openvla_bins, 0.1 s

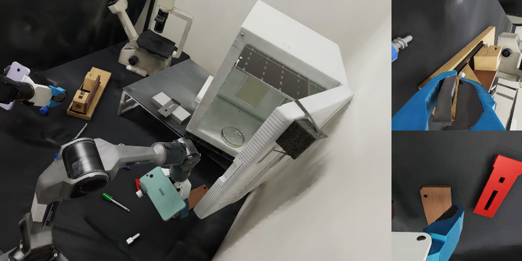R -70 248 916, -22 61 76, -57 -71 41, 89. L -524 -134 1048, 0 -11 99, 45 -89 -10, 0. Camera 867, 37 -66 -66

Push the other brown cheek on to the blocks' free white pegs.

128 129 129 128 128 128 155 128 128 128 128 128 128 0
